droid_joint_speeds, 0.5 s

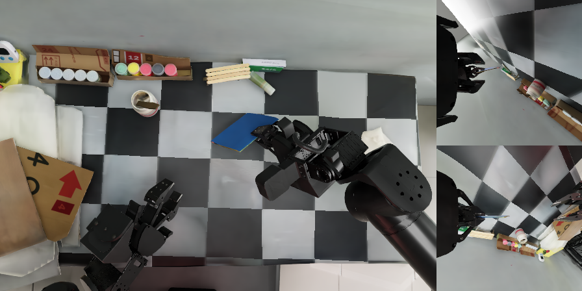R joints 8 -53 23 -116 29 -1 49, 370 -183 152, 34 50 -80, 78 33 53, 2. L joints 8 52 -68 -126 157 -23 -24, 259 23 151, 74 -61 -29, 59 38 72, 39. Camera 306 -57 862, 6 -4 -100, -8 -100 4

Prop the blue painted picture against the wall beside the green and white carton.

[-0.23, 0.03, -0.02, 0.19, -0.06, 0.27, 0.34, 1.00, 0.06, 0.09, 0.00, -0.07, -0.01, 0.01, -0.05, 0.62]
